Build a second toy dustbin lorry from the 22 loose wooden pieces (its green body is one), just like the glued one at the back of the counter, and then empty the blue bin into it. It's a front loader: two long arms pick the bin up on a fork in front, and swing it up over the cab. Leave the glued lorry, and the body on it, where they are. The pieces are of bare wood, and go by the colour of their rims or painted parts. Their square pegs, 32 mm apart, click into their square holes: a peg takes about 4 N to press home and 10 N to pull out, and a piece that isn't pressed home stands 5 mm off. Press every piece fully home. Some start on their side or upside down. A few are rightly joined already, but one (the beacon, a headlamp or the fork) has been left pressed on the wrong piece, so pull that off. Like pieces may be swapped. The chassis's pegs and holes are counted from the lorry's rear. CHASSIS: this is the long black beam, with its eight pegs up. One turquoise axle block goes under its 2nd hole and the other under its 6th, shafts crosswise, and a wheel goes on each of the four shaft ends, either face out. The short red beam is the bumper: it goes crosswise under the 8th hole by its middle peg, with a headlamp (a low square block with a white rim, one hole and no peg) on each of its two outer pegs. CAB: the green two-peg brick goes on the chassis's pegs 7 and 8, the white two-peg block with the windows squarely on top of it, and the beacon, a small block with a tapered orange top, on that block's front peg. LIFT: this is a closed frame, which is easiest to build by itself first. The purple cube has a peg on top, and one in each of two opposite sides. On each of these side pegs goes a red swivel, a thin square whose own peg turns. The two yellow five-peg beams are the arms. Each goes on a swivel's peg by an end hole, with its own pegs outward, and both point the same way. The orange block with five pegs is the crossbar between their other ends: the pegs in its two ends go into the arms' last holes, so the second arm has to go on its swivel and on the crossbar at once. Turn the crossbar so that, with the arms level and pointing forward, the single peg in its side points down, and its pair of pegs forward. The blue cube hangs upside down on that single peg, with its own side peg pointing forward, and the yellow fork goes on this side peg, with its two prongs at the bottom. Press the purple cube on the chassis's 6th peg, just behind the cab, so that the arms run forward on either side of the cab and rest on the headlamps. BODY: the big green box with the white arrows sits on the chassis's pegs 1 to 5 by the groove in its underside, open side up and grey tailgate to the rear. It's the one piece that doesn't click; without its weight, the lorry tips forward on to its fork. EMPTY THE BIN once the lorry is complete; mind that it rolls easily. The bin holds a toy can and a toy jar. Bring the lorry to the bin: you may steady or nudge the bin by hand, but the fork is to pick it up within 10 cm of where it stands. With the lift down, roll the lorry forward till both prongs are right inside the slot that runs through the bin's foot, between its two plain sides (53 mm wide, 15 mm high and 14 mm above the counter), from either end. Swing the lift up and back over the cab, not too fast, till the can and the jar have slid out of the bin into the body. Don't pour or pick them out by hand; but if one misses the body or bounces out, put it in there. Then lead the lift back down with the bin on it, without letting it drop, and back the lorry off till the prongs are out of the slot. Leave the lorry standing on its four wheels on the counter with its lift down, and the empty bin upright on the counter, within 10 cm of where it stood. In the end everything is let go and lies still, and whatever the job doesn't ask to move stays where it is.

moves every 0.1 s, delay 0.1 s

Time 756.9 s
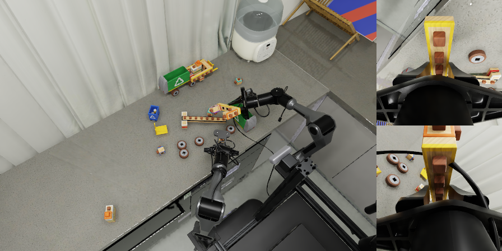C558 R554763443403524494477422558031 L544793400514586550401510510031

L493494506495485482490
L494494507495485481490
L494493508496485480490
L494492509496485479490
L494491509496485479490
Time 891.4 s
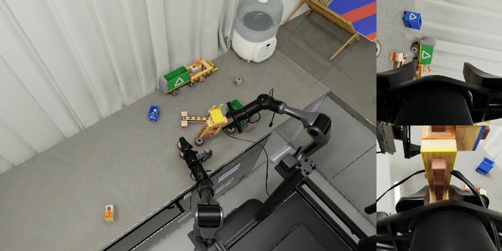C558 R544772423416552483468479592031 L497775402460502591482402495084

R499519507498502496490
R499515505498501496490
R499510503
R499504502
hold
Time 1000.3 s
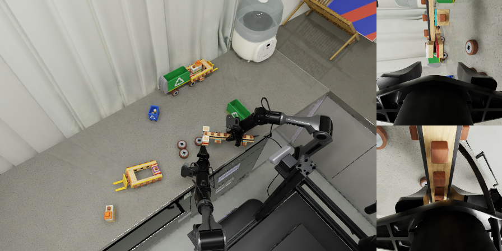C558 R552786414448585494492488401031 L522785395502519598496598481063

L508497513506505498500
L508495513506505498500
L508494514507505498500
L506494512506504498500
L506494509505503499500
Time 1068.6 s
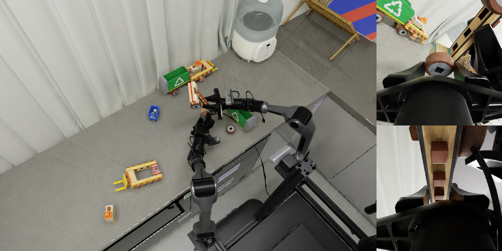C558 R520752442401489488510513401031 L525774438521507597560420493051

R502501509502503499490 L506507498497501502490
R502501509502503499490 L505506497497501502490
R502500508502503500490 L505505498
R502500508502503500490 L505505498
R502499508502503500490 L505505498
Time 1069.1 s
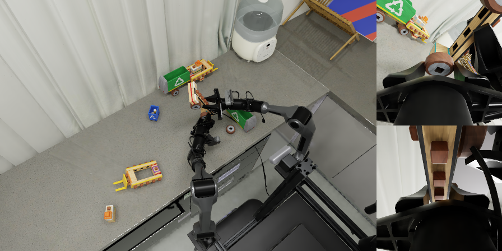C558 R520753442401489489510513401031 L525775438521509597561421494051

R502499508503503500490 L505504498
R502499508503502500490 L505504498
R502499508503503500490 L505504498
R502498508502503500490 L505504498
R502499508502502500490 L505504498
R502499508502502500490 L505504498
R502498508502503500490 L505504498
R502499508502503500490 L505504498
R502499508502502500490 L505504498499501500522
R502499508502502500490 L505504498499501500522
R502499507 L505504498499501500518
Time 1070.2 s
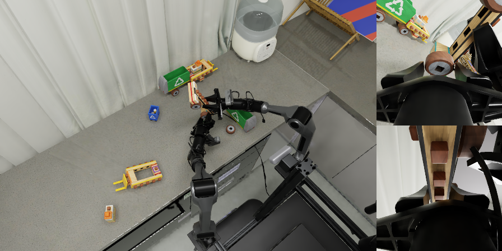C558 R521752448401490494504517402031 L527777438522511597562421495070

R496501489498497500490 L501496500
R493501478497493500490 L499492501
R494501479498493500490 L499492501
R496501485498495500490 L499493501
R499501492499497500490 L499493501
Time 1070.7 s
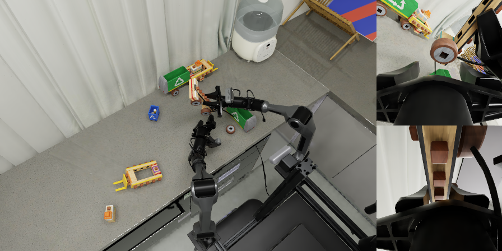C558 R520752446401490493506516401031 L527778437522513597562421496072

R500501497 L499493501
L499494501
L499495501
L499496501
L499498501
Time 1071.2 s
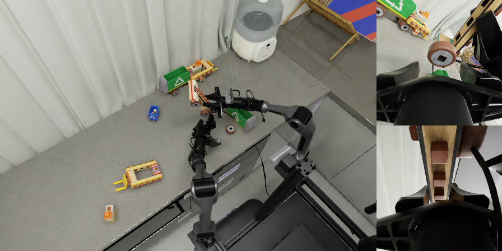C558 R520752445401490491507515401031 L527776438522511597561421495072

hold
hold
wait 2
R507501512 L498493492
R515501524 L496486483
R519501536 L495485479498499500500
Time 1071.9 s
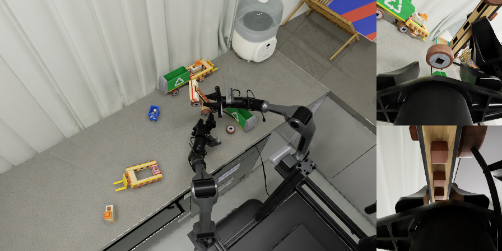C558 R524752449401490491507515401031 L526770435522507597561421492072

R519502541 L495492478496499499500
R517503543 L495498480494499499500
R511504531 L496505486493499499500
R510504531492503502490 L494511490489495495500
R510504535484506504490 L492515491485491490500
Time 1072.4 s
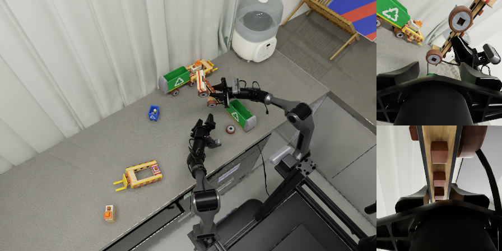C558 R530752461401489491507514401031 L525764429520508598560420494072

R512503542479508506490 L490521493482489487500
R513502548476509507490 L489525495481488485500
R512502548476509508490 L488528497481488484500
R512501547476509508490 L488529498481488484500
R510501544477509508490 L488527499482488484500
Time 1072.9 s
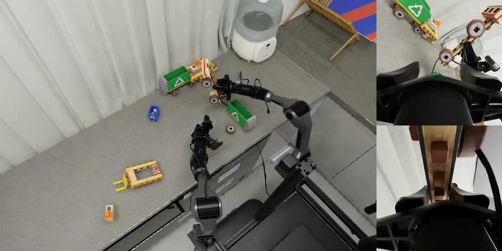C558 R535754477402481506498484401031 L520769426508525597542411519072

R510501543477509508490 L489526500482488484500
R508502542477510507490 L489526501483488484500
R508502541477510507490 L490527501483487485500
R506502538477509506490 L490528501483488485500
R505501534478509507490 L491531502482488486500
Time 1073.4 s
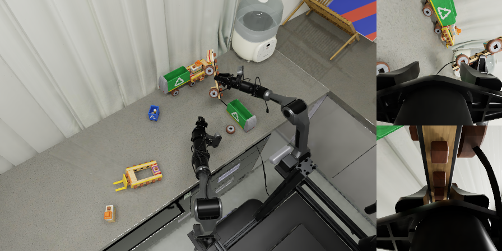C558 R537756491406477524490451413031 L516774426498541591516410540072

R503500530478509507490 L491533502482489486500
R501500526479508507490 L491533501482489486500
R497499519479508506490 L490533501482488486500
R494498513480507506490 L490533500482488486500
R484497497486505505490 L489532500483488486500
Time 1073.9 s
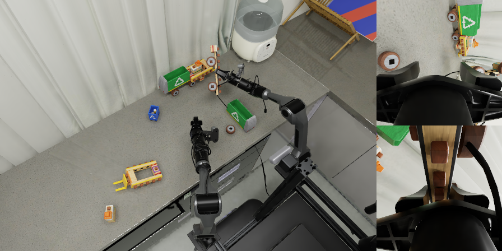C558 R539759502412481544484424437031 L512781427494557582489418557072

R474494482493503504490 L489532499483488487500
R474491478 L491527498486491490500
R484490483 L491527497486490490500
R493490491504499499490 L490528497484489489500
R500490496505499499490 L488530497483488487500
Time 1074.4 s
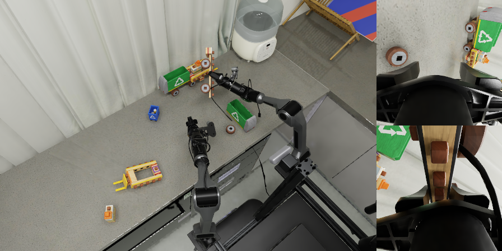C558 R531761497415483549485417446031 L509788428495570571464433564072

R500489496505499499490 L488532496482487486500
R500488496506499499490 L489532495482487485500
R500488496506499499490 L489531494482487485500
R500489496505499499490 L490530493481488485500
R500490497504499500490 L490529492481488485500
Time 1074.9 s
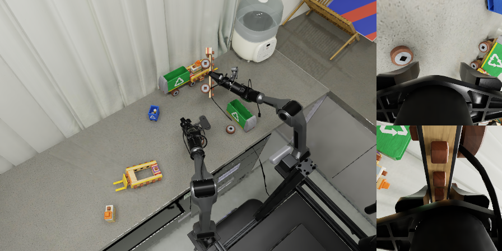C558 R531760497414483549485418445031 L505794430499581559441452565072

R500492498503499500490 L492528491481488485500
R500494499 L493527490482489486500
R500496499 L496523489485492489500
R500497500 L497520488486494490500
L498518488486494490500
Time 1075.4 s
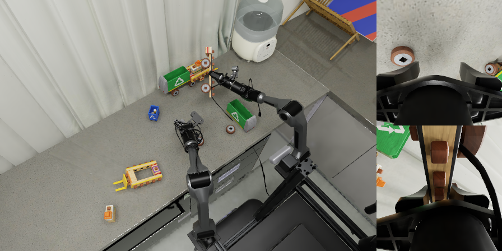C558 R531759497414482548485419443031 L502800431506587548425472560072

L498518487486494489500
L500516486487495491500
L501516485485494489500
L501516485483493486500
L502514484485495488500
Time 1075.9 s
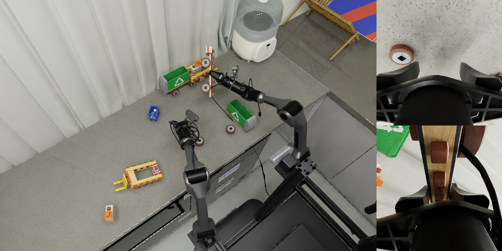C558 R531758497414482548485420442031 L500803432514590541416488554072

L503512483488498493500
L504509483491501496500
L506507484492502497500
L506507484492502498500
L505507484492502498500
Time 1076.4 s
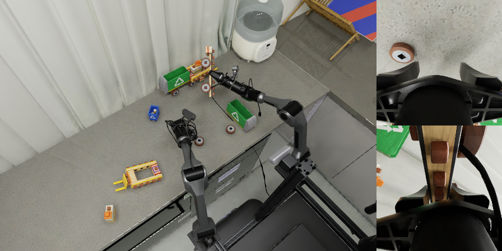C558 R531758497414482547485419443031 L500805431518591539414495551072

L504506486493502498500
L503505489494502499500
L502504493496501500500
L501502496
L500501498
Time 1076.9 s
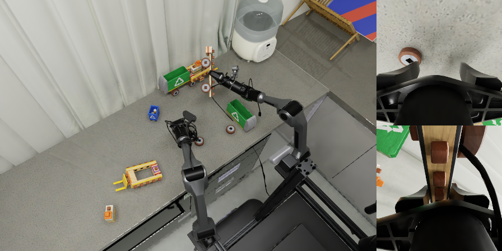C558 R531758497414482548485419443031 L501806428520592533415500552072

hold
hold
hold
hold
hold
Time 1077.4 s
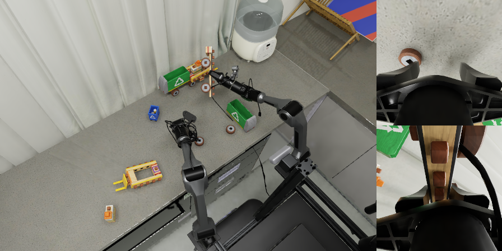C558 R531758497414482548485419443031 L501806428519593533415499552072

hold
L515501496
L529501491
L539500489
L539498491
L526497496
L517506500
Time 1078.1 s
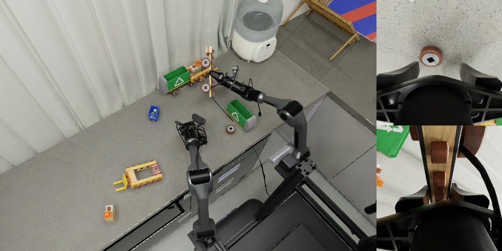C558 R531758497414482548485419443031 L516806423520593530415501553072

L511513503
L508515504
L504514505
L501514506
L499515506
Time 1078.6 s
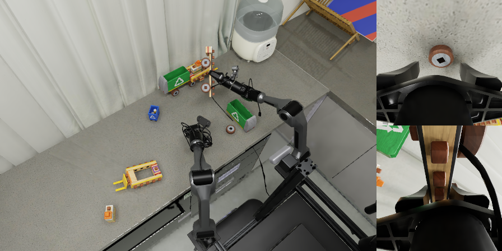C558 R531758497414482548485419443031 L519810423519593532415500553072

L500515506
L500513505
L500512505
L500512505
L500512505
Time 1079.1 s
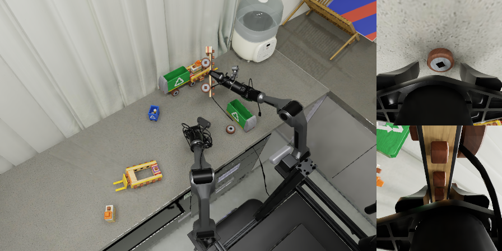C558 R531758497414482547485419443031 L519814424519593532415500553072

L500512505
L500509504
L500506503
L499504503
L499504503
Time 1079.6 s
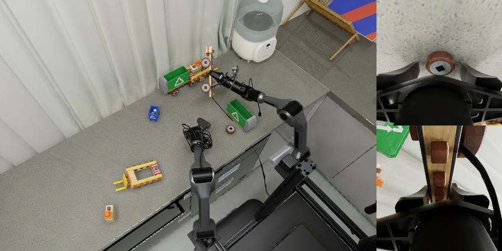C558 R531758497414482547485419443031 L519816424519593531415500552072

L500504503
L500504503
L500503503
L500502502
hold
hold
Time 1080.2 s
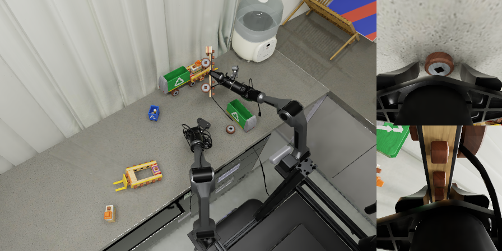C558 R531758497414482547485419443031 L519817425519593532415499552072

hold
L500499500500500499460
L500499500500500499460
L500500500500500499460
L499500500500500500460
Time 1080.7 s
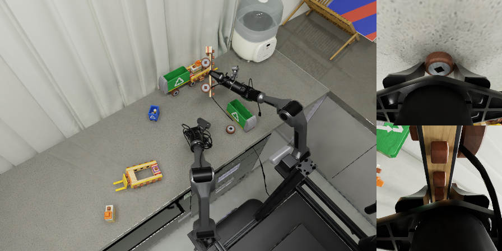C558 R531758497414482547485419443031 L519817425519593532415499552051

L499500500500500500460
L499500500500500500460
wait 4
R500500496493504501490 L499488500
R500500493486507502490 L499476499
R501500488482508501490 L500465492
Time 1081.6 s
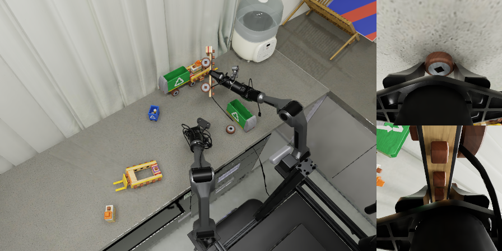C558 R531758497416483552485416448031 L519816425520593532415500553051

R501500483481507501490 L501457484
R501501483484505500490 L500458481
R501503482484504500490 L499461476
R502504482484503499490 L499465471
R501504481484502499490 L499469468
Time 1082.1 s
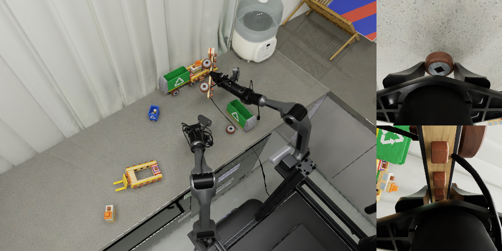C558 R532757491422495562484405472031 L520799418520592534415499553051

R500504477482501499490 L499483476
R500504473480500500490 L499494486
R500504471479499500490 L499502493
R500504471480498500490 L499504495
R500505475483497500490 L498503496
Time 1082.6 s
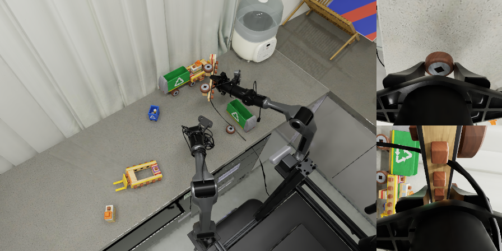C558 R533756482423511563488401502031 L520794413520592534415499553051

R499504478486497500490 L498503496
R499504480487496500490 L499502497
R498504480486496500490 L500502498
R498503476483495500490
R498502472481493501490
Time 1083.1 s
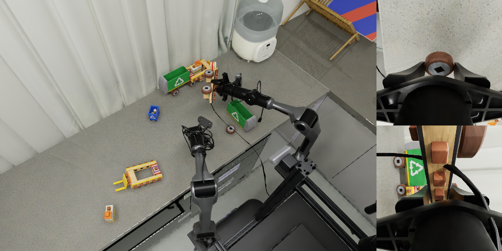C558 R533756475421522557491404525031 L519795412519593533415499553051

R498503469479492501490
R498504469478491502490
R499505470478490502490
R500506470478489502490
R499507469477488502490
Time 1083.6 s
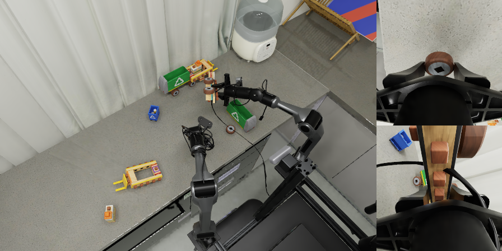C558 R533755463414532541495417555031 L519795412519593533415499553051

R499507468477487502490
R498508467476486503490
R498508466476485503490
R498507466476485504490
R498507466478485504490
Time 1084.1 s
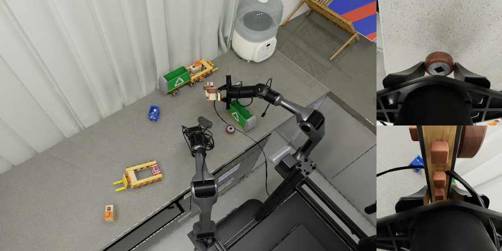C558 R534754456409534524495433574031 L520795412519593533415499553051

R497507469481486503490
R497509471482486503490
R498511471482486503490
R498512471482485503490
R497513472483486502490
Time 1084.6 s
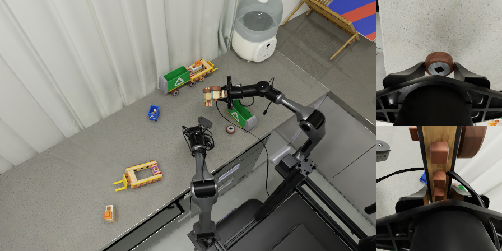C558 R535751452405529513494445583031 L520795412519593533415499553051

R497513472479484504490
R496514471475483506490
R496514473478484504490
R496513475484486503490
R497510476488487502490
